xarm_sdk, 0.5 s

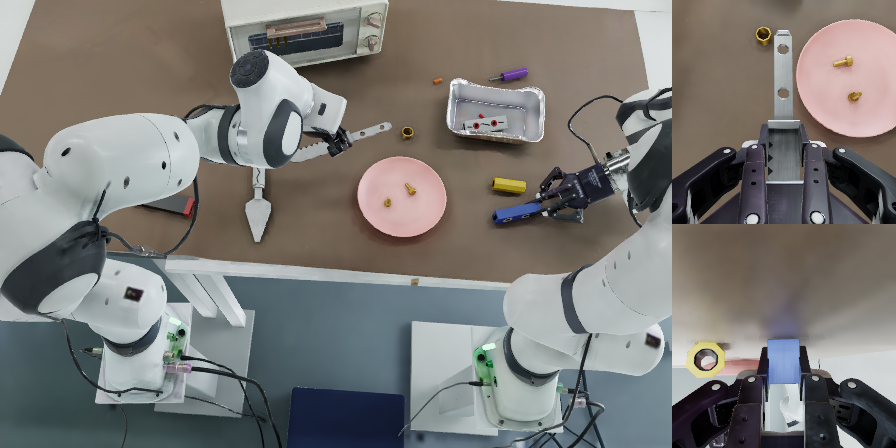R 304 -428 10, -24 79 -57, -96 -28 2, 23. L 378 6 130, 20 -44 -88, -91 -40 0, 30. Camera -223 -1 1111, 38 1 -92, 7 -100 2
right.set_servo_cartesian([304.1, -427.6, 10.4, 178.0, 55.3, -75.5])
right.set_gripper_position(219)
left.set_servo_cartesian([378.4, 6.0, 129.6, -179.7, -28.8, -66.3])
left.set_gripper_position(287)

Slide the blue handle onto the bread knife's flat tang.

right.set_servo_cartesian([305.1, -424.7, 38.2, 176.2, 55.5, -76.9])
right.set_gripper_position(1)
left.set_servo_cartesian([378.5, 6.0, 130.0, -179.7, -28.8, -66.2])
left.set_gripper_position(2)
